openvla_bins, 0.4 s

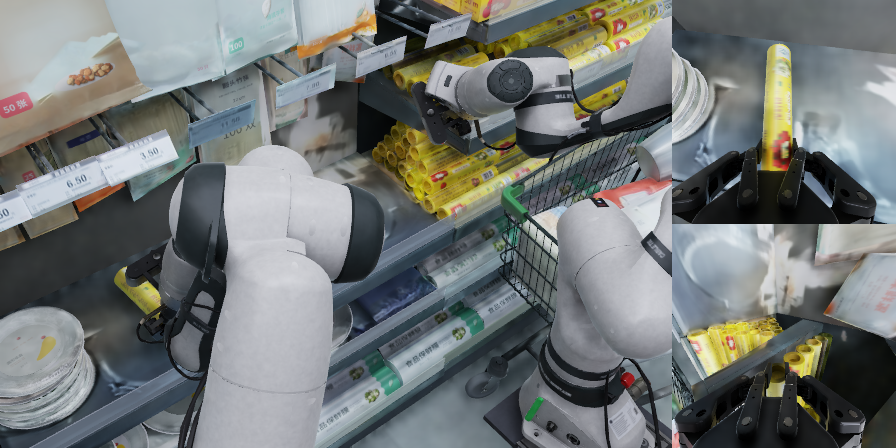R 217 -243 1401, -17 -5 98, -39 -92 -11, 25. L -306 194 1288, -28 47 84, 71 -49 51, 48. Camera 1052, 0 -73 -68

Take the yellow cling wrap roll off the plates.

128 128 128 128 128 128 72 128 132 131 127 127 127 207
